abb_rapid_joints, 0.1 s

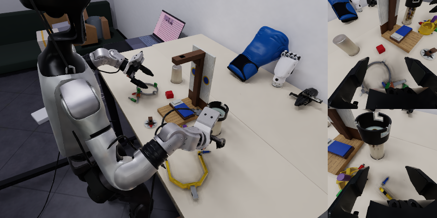R joints -17 -39 -8 -15 21 56 28, 342 -215 72, 76 30 -58, 39 -92 4, 82. L joints -6 45 6 -28 -25 46 -35, 295 159 91, 66 -53 -53, -67 -74 -8, 82. Camera -11 -546 585, 36 67 -65, 88 -48 -1
T_ROB_R: MoveAbsJ [-17.5,-38.6,-8.5,-14.8,21.4,55.9,27.8], vmax, fine, tool0;
T_ROB_R: g_MoveTo 81.8;
T_ROB_L: MoveAbsJ [-6.2,45.3,5.6,-28.2,-25.4,46.4,-35.4], vmax, fine, tool0;
T_ROB_L: g_MoveTo 81.8;

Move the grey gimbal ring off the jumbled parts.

T_ROB_L: MoveAbsJ [-7.6,48.2,5.0,-26.2,-25.6,46.3,-39.2], vmax, fine, tool0;
T_ROB_L: g_MoveTo 42.2;
